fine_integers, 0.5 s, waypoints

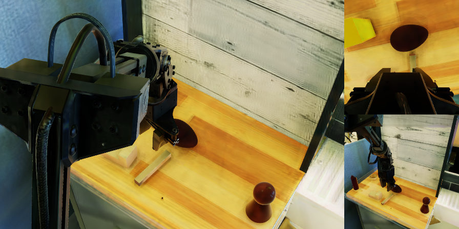R 335 146 59, 1 2 -100, -20 -98 -3, 29. Camera 9 -123 671, 48 35 -80, 58 -81 0
33496,14641,5876,-31013,3114,-140,2871

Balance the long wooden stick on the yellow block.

33164,13058,3872,-31282,1531,-57,2889
